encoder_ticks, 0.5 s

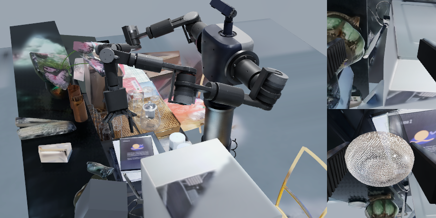R joints -22 72 38 -75 75 83 156, 578 -65 295, 15 51 -85, -94 34 3, 57. L joints -21 98 32 -12 76 -111 -108, 623 304 441, -2 40 -91, -99 -10 -2, 74. Camera 868 1475 1382, -28 -78 -56, -94 34 0
1795,2866,2484,1197,2900,2995,3825,57,1813,3164,2414,1910,2909,790,822,74

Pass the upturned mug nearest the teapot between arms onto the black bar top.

1795,2866,2484,1197,2900,2995,3825,41,1765,3154,2406,1727,2850,852,816,74
